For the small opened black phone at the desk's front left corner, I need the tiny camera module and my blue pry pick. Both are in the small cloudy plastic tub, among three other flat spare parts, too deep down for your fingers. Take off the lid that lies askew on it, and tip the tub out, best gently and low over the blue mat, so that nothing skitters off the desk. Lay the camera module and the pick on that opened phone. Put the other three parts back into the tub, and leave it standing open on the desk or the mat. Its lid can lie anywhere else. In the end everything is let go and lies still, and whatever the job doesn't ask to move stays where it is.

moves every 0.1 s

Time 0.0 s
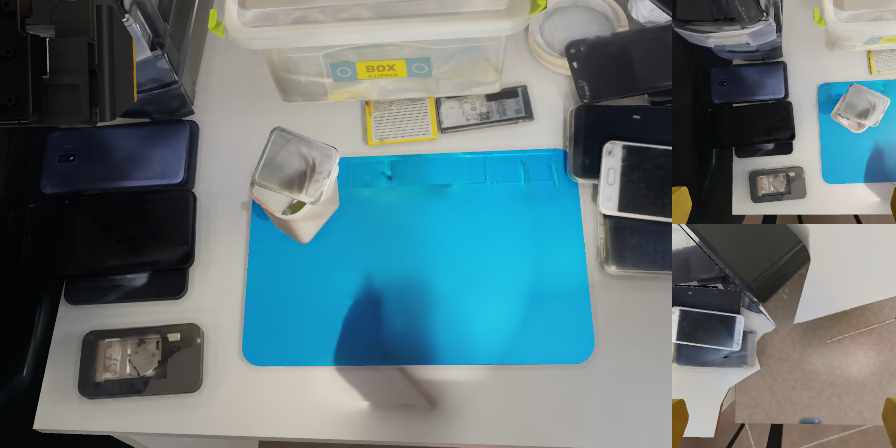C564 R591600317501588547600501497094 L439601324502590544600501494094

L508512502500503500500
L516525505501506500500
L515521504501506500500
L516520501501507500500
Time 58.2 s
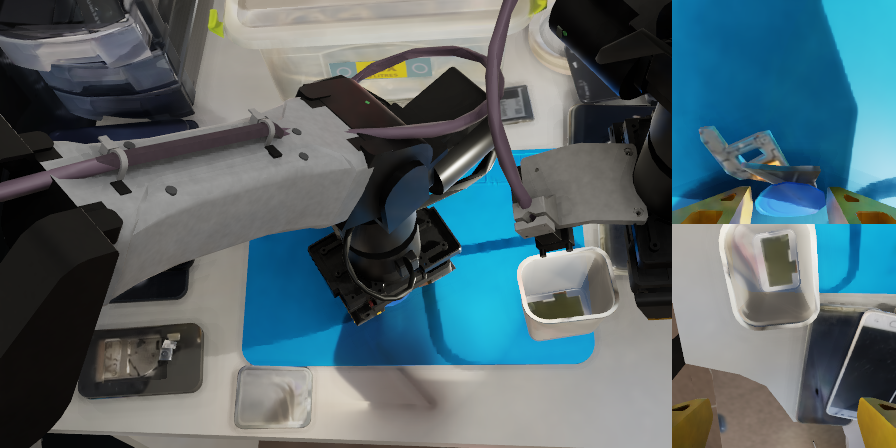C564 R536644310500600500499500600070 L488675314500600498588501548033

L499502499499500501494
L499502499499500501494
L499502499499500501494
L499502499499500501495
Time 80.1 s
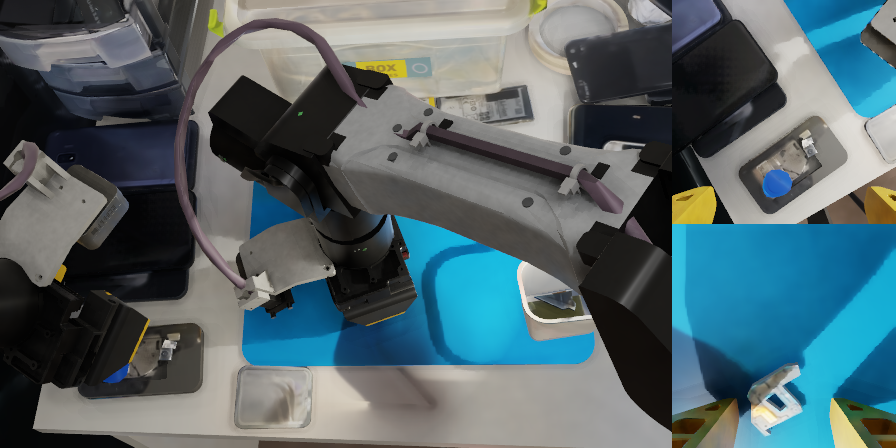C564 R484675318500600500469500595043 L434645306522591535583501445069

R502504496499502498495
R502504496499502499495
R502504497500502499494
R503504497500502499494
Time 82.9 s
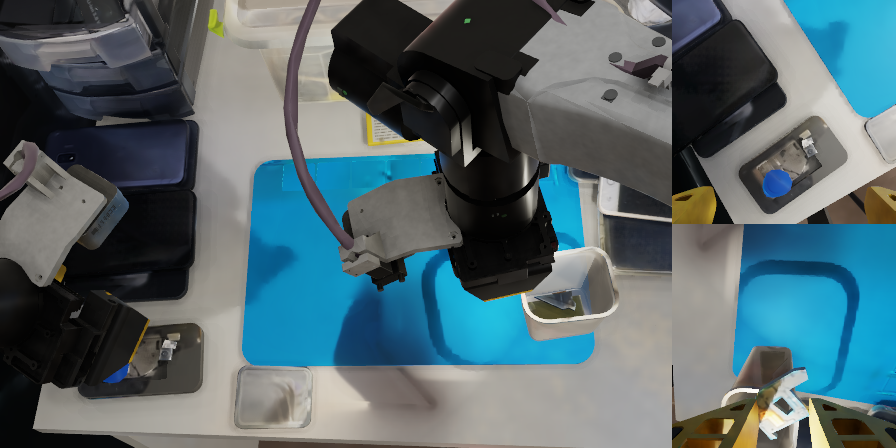C564 R511649310504600496482504598023 L434645306522591535583501445069

R529484497503505503500
R524486498503504503500
R522486498503503503500
R519487498503503503500
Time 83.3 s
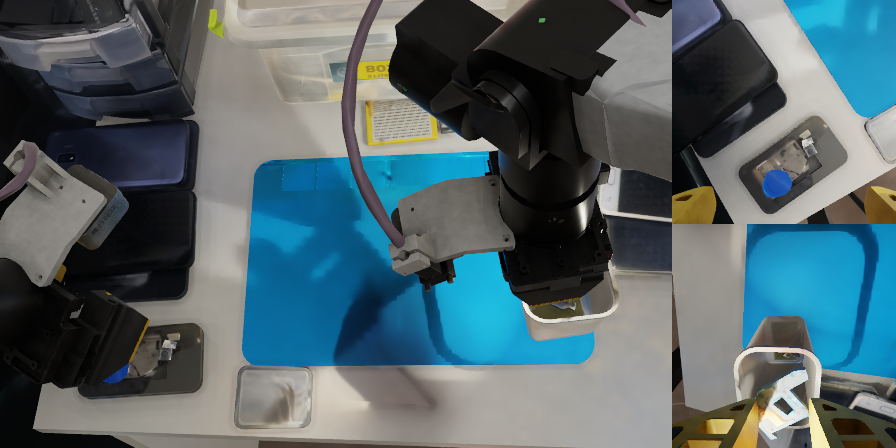C564 R518649309504600496487505599023 L434645306522591535583501445069

R517488498503502503500
R514490499503502503500
R512492499503502503500
R509494500504501503500
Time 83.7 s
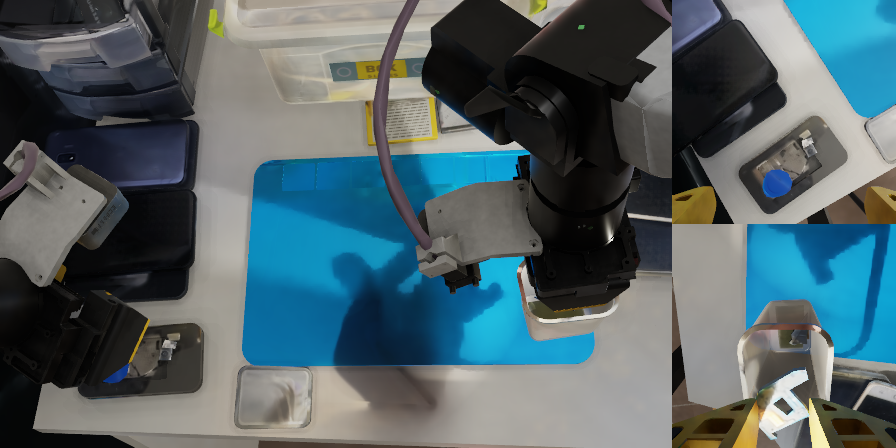C564 R522651308503600496490504599023 L434645306522591535583501445069

R507496500503501503500
R506496501503501502500
R505496501503502502500
R503494502503502503500
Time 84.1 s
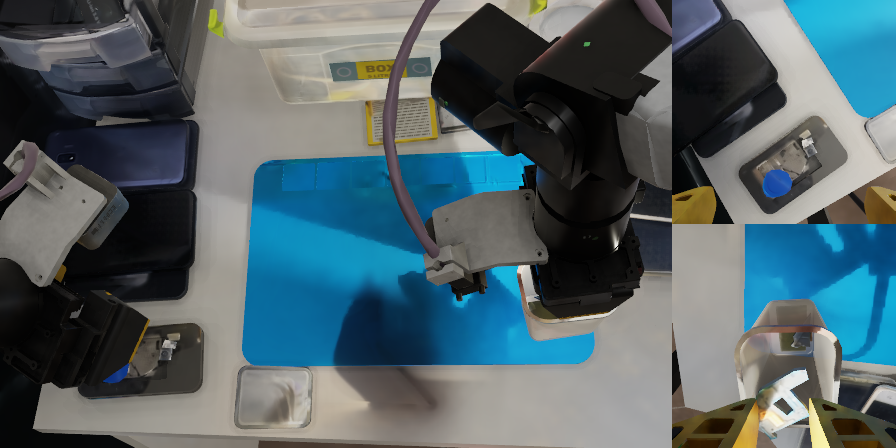C564 R523653308503600496490504599023 L434645306522591535583501445069

R503495502503502502500
R503496502503502502500
R503496501503502502500
R504493501503502502500
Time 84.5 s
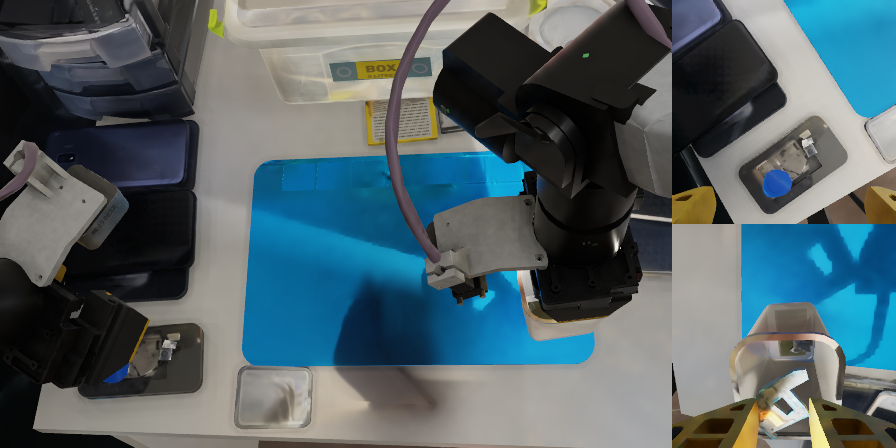C564 R523655307503600496491504599023 L434645306522591535583501445069

R503491501503502502500
R503489502503502502500
R503489502503502502500
R502489502503502502500
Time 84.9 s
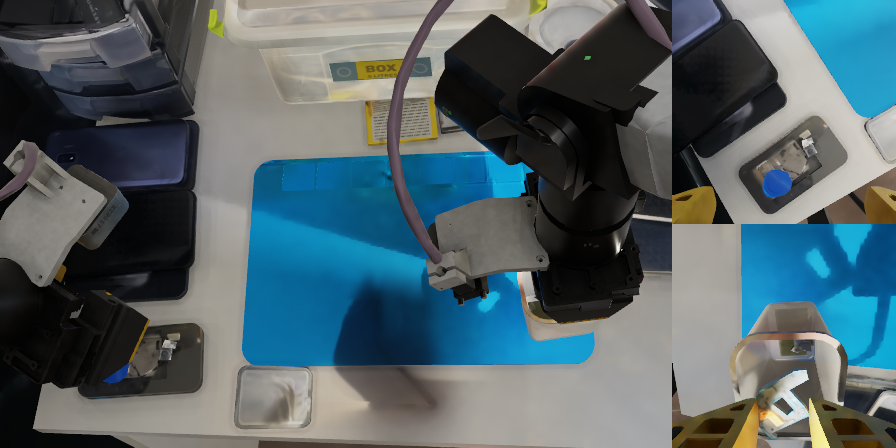C564 R523655308503600497491503600023 L434645306522591535583501445069

R502490502503501502500
R502493501
R502497501
hold
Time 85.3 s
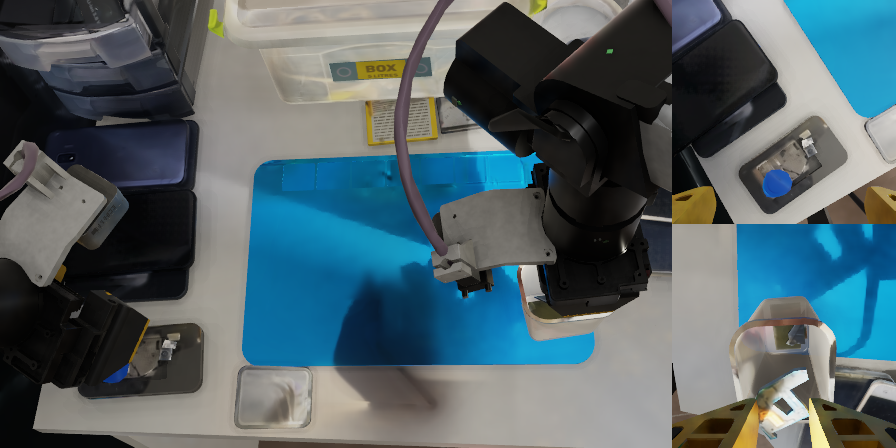C564 R524653308501600499492501600023 L434645306522591535583501445069

hold
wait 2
R500505500
R500509500
R500512500
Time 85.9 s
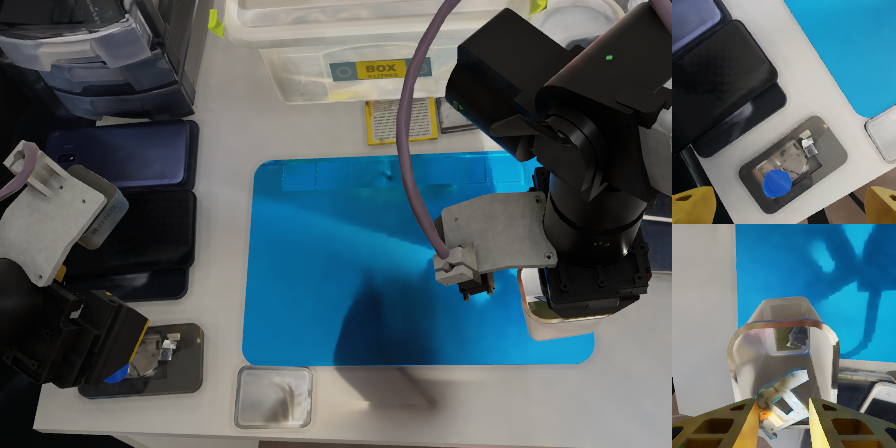C564 R524654308501600499492501600023 L434645306522591535583501445069

R500512500
R500513500
R499513501
R500510501
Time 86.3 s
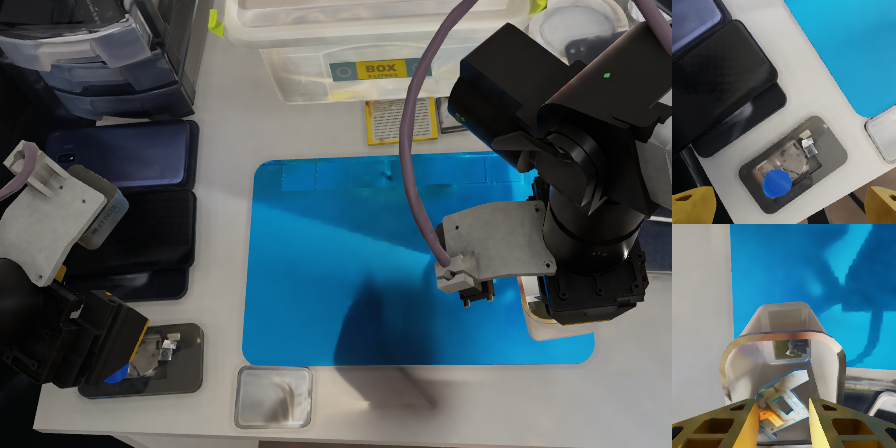C564 R524657308500600500492500600023 L434645306522591535583501445069

R500508500
R500507500498500499514
R500506500498500499507
R499506501
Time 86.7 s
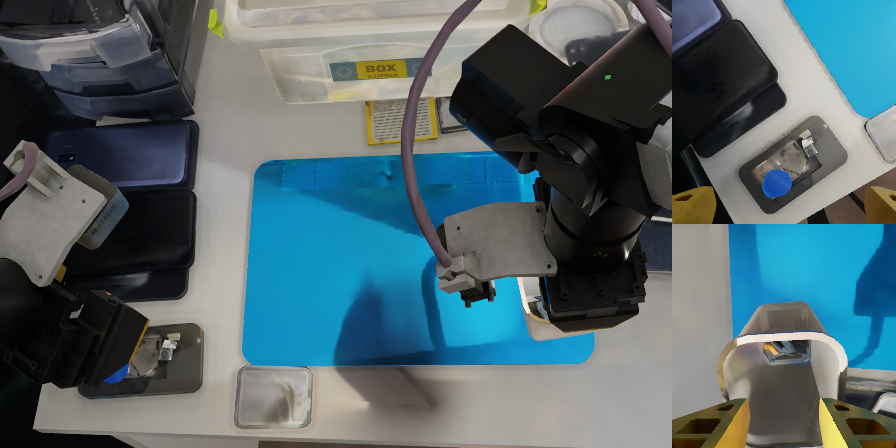C564 R524657308500600500493500600031 L434645306522591535583501445069

R499506500
R499505500
R499504500
R499502501
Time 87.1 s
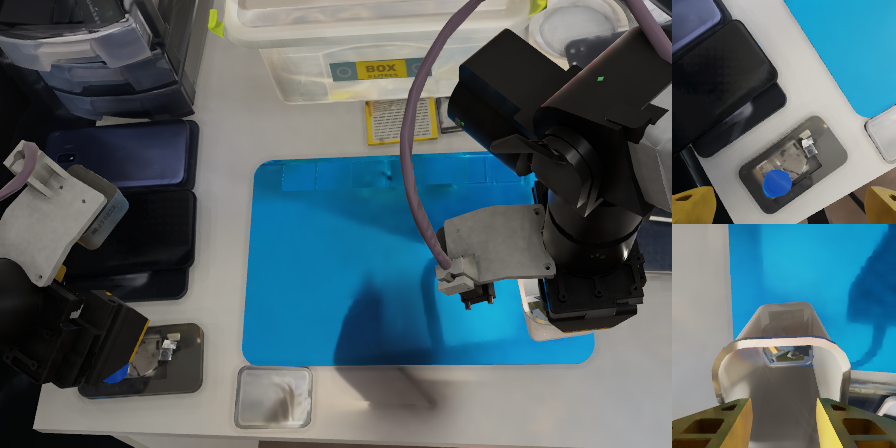C564 R524659308501600499493501600030 L434645306522591535583501445069

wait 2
R498490501503500503500
R497479502506500506500
R496471502508500508500
R496464503510500509500
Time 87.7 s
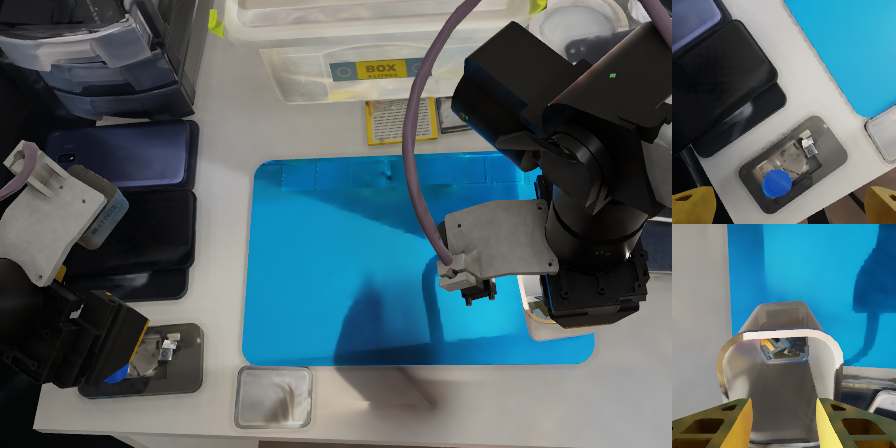C564 R524656308499600502493498600030 L434645306522591535583501445069

R497464502510500509500
R499468502509500509500
R503472501506500506508
R506475501503500503508
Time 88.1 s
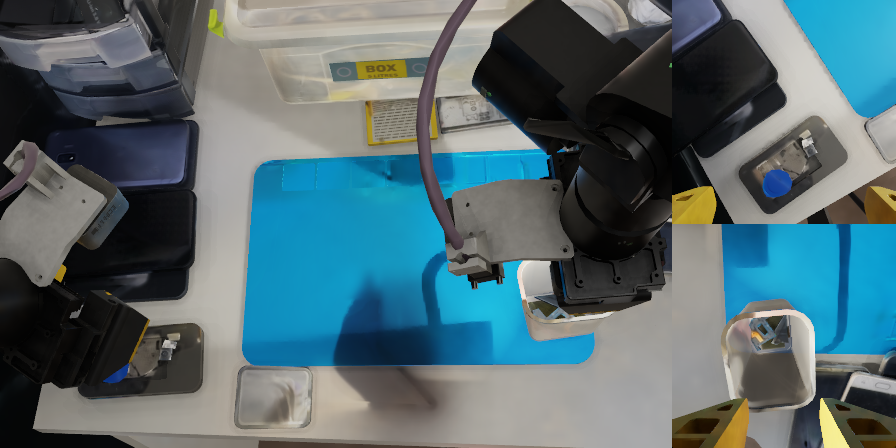C564 R525649309493599508494491599035 L434645306522591535583501445069

R508480500500500500513
R507480502500499500509
R506481503499499500512
R507484502498499499509
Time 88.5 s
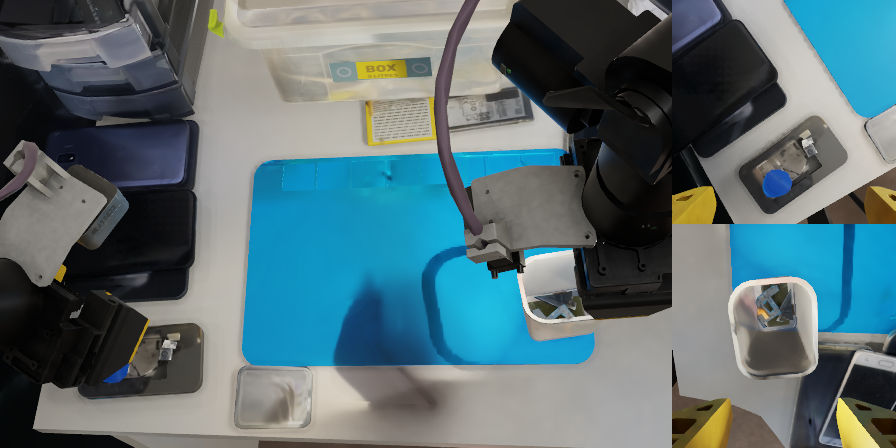C564 R528645309497600505495495600052 L434645306522591535583501445069

R506488502498499499512
R505491502498499499508
R504492502
R504491502499499499509
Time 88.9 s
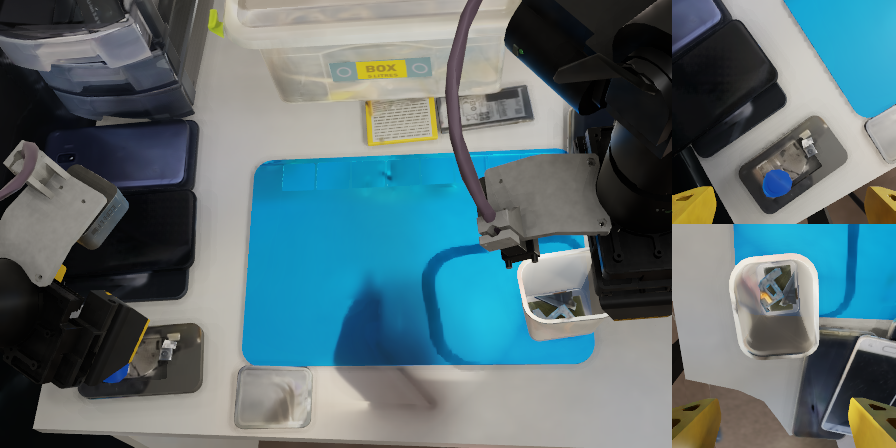C564 R531644309499600501495499600064 L434645306522591535583501445069

R505491501498499499509
R504492502498499499500
R502493502
R499493502
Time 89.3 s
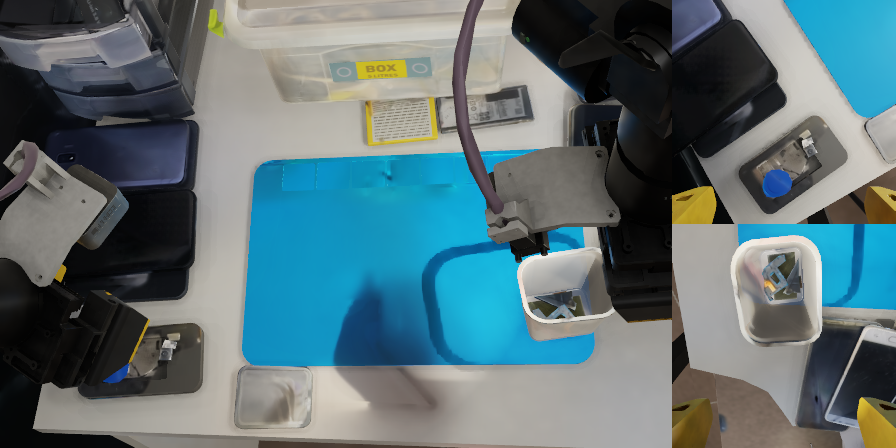C564 R533643309502600498496502600070 L434645306522591535583501445069

R499493501
R499494501
R499494500
R499494500
R498494500
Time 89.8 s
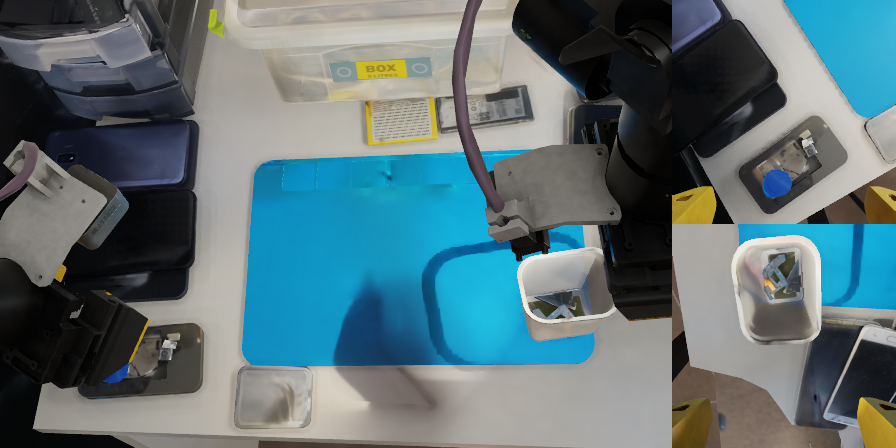C564 R533642309502600498495502600070 L434645306522591535583501445069

R499496500
R499497500
R499497499
R499498499
R499498500
R499498499
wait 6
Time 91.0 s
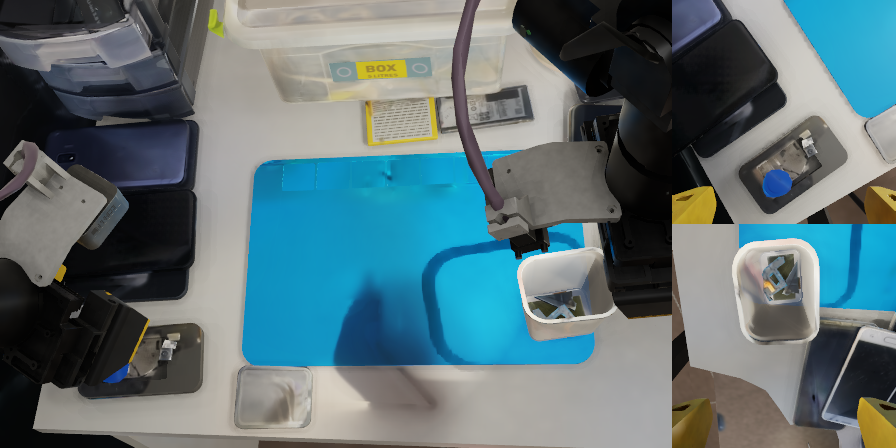C564 R532642310501600499495501600070 L434645306522591535583501445069

hold
hold
hold
hold
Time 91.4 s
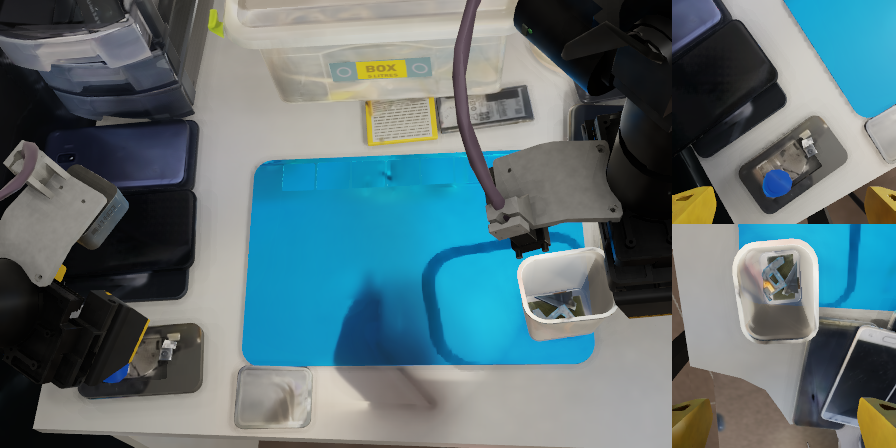C564 R532641310501600499495501600070 L434645306522591535583501445069

hold
hold
hold
hold
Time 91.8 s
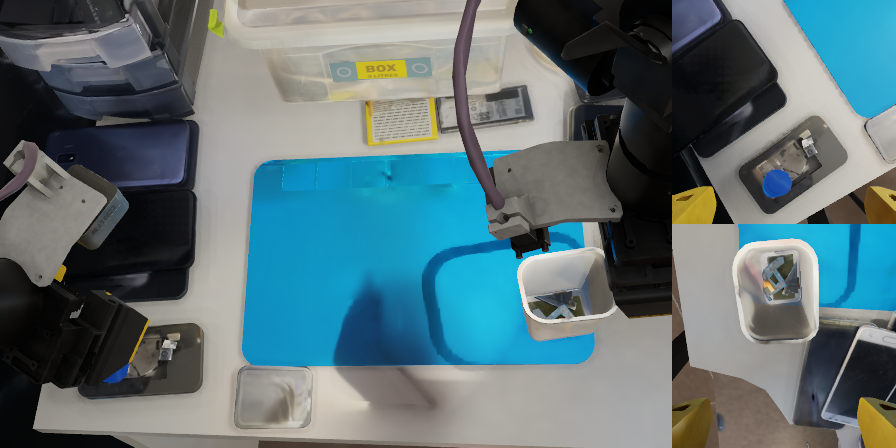C564 R532641310501600499495501600070 L434645306522591535583501445069

hold
hold
hold
hold
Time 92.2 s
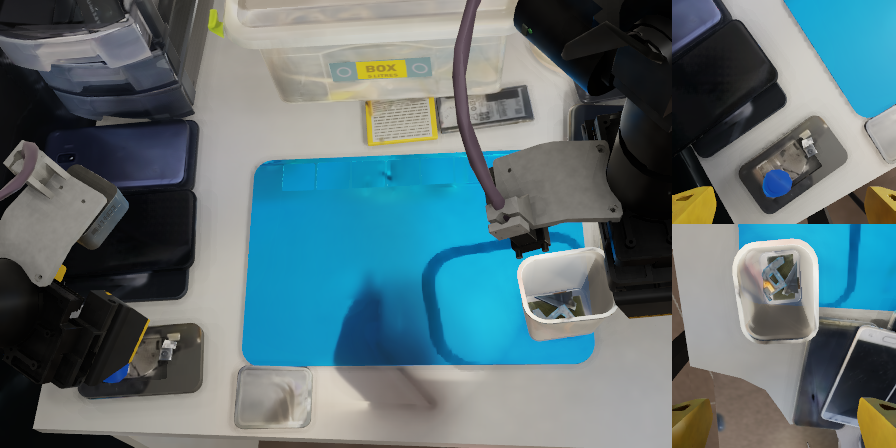C564 R532641310501600499495501600070 L434645306522591535583501445069

done
